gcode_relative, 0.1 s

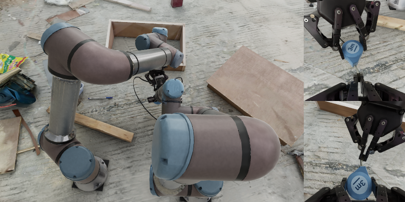R 402 -29 74, 39 19 -90, 45 -89 1, 54. L 475 -11 63, -50 -2 -87, -4 100 0, 8. Camera -141 -34 920, 53 4 -85, 11 -99 3

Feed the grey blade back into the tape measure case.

T1 G91 G1 X0.0 Y0.0 Z0.0 A0.0 B0.0 C0.0 S14.4
T2 G91 G1 X-1.9 Y-1.2 Z0.3 A0.0 B0.0 C0.0 S0.2
